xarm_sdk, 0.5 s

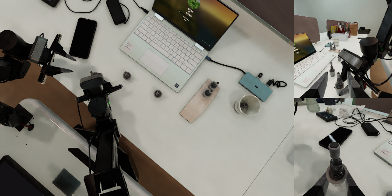R 318 154 54, 53 77 -35, 83 -56 0, 26. L 296 206 168, 36 -93 0, -93 -36 0, 34. Camera 294 -110 889, 10 7 -99, 62 -78 0
right.set_servo_cartesian([318.2, 154.3, 53.6, -179.9, -69.8, 55.5])
right.set_gripper_position(249)
left.set_servo_cartesian([295.5, 206.1, 167.9, -35.7, -89.7, 147.0])
left.set_gripper_position(329)

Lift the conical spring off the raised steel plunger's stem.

right.set_servo_cartesian([318.6, 155.7, 120.6, -179.5, -70.6, 55.2])
right.set_gripper_position(0)
left.set_servo_cartesian([308.3, 180.2, 168.8, -87.1, -89.6, 199.1])
left.set_gripper_position(336)
